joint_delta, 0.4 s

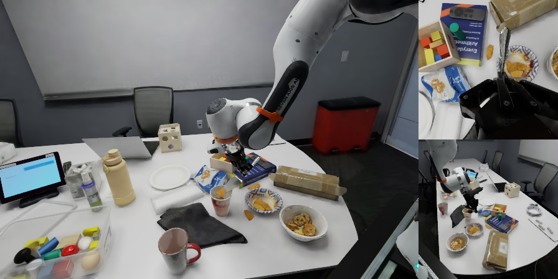R joints 4 28 15 -121 -47 136 -35, 536 111 148, 7 -40 -91, -100 -2 -7, 7. Camera 18 590 630, 77 -48 -42, -56 -83 -7

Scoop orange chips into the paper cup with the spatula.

R549514488534467419534494
